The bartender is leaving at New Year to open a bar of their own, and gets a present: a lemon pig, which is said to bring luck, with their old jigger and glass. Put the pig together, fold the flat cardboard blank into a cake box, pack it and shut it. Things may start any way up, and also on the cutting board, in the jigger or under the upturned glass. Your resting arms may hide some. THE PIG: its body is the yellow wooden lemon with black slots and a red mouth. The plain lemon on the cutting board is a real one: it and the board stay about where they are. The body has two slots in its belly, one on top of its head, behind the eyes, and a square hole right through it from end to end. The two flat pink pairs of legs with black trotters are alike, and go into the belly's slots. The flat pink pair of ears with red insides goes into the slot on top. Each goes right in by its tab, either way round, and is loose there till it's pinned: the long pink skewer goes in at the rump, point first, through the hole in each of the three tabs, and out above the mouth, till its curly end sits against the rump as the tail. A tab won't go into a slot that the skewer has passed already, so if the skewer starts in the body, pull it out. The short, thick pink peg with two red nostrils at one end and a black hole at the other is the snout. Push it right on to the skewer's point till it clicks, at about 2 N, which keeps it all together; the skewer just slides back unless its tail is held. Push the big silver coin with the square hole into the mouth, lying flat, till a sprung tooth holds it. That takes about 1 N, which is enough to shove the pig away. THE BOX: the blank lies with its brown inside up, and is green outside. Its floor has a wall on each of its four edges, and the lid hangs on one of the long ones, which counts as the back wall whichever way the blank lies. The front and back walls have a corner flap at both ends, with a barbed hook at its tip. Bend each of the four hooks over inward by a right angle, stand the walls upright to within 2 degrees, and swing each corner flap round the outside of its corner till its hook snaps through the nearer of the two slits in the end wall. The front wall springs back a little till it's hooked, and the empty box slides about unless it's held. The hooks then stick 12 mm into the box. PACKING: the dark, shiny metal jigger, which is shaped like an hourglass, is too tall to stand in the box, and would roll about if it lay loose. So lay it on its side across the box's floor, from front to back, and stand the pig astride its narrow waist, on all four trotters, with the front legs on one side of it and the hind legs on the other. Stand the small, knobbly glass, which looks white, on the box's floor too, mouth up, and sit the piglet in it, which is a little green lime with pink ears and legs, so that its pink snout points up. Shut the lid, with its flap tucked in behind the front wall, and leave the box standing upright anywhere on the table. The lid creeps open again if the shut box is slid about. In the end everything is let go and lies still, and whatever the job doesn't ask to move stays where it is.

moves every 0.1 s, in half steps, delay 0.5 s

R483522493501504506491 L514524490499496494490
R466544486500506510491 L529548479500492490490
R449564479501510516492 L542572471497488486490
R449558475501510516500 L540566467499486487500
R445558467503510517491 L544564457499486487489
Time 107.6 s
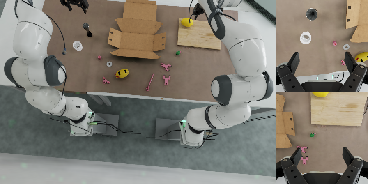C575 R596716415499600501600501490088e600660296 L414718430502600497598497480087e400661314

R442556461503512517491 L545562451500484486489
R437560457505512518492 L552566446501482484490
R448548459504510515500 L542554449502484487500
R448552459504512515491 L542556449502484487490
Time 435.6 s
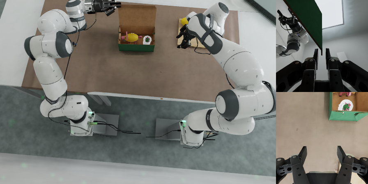C575 R566749398458591502500498600068e601658281 L474731457598483493503478597018e394688356

R539500461
R536500462
R536500462
R536500462
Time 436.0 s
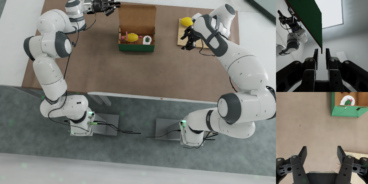C575 R572748395458591502500498600068e603658277 L473731457598483493503478598018e393688356

R532500464
R525502466
R521502469
R520504470
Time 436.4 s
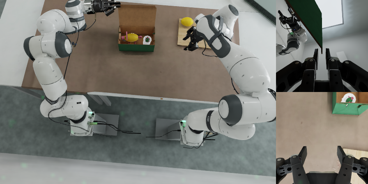C575 R576748393458591502500498600068e603658275 L474731457598483493503478598018e393688356

R520504470
R519504472
R515502474
R508498481
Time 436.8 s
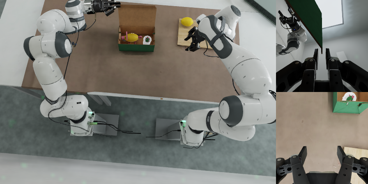C575 R577747392458591502500498600068e604658274 L474731457598483493503478598018e393688356

R502498489
hold
R496500502
R497502505
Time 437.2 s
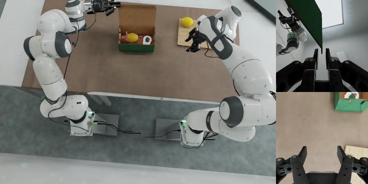C575 R579748390460591501500499600068e604658273 L474731457598483493503478598018e393688356

R497502505
R497502505
R498502506
R498502506
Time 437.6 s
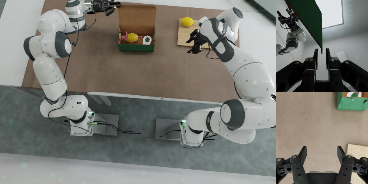C575 R580747388460592501499499600068e604658270 L474731457598483493503478598018e393688356

R500502507
R500502507
R500502507
R500502507
